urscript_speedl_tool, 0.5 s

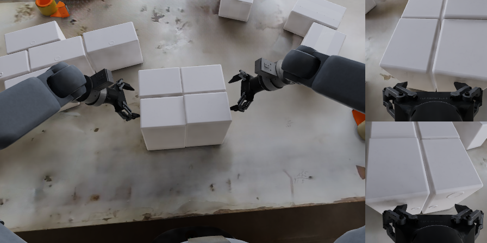R 162 820 483, -54 83 17, 11 -13 99, 102. L -158 815 453, 49 83 27, 29 14 -95, 102. Camera 996, 0 91 42, 100 0 0

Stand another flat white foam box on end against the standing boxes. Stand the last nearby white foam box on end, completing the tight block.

speedl(in_tool([-0.025, 0.002, -0.005, 0.00, 0.00, 0.00]), a=5) # right
rq_move(0) # right
speedl(in_tool([-0.020, -0.004, -0.014, 0.00, 0.00, 0.00]), a=5) # left
rq_move(0) # left
